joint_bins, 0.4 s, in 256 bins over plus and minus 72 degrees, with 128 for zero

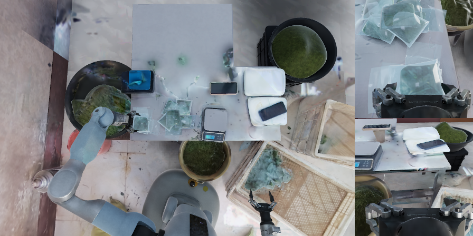R joints -111 77 73 136 18 -33 -38, 297 -336 133, 78 20 -59, 26 -97 1, 104. L joints 115 16 -54 -77 -44 -6 58, 413 471 74, 11 -40 -91, -96 -27 0, 93. Camera 420 199 1253, 9 5 -99, 35 -94 -1

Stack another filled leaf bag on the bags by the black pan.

128 128 128 128 128 128 128 255 113 128 125 104 119 179 116 255
